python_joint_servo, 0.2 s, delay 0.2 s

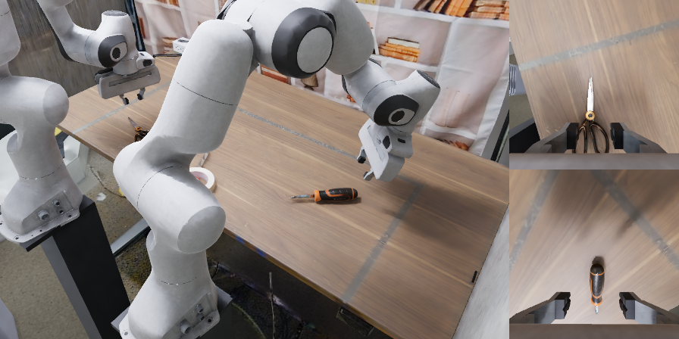R joints -13 31 -7 -109 16 120 65, 541 -408 114, -23 27 -93, -77 -64 0, 56. L joints 28 4 -12 -155 2 158 -14, 393 360 114, 0 0 -100, 95 -30 0, 37. Camera -321 -679 845, 60 45 -66, 60 -80 1
right.servo_j([-0.219, 0.534, -0.125, -1.896, 0.284, 2.087, 1.137])
right.gripper.move(0.056)
left.servo_j([0.485, 0.072, -0.203, -2.698, 0.040, 2.761, -0.239])
left.gripper.move(0.037)

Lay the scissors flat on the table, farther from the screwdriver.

finish()
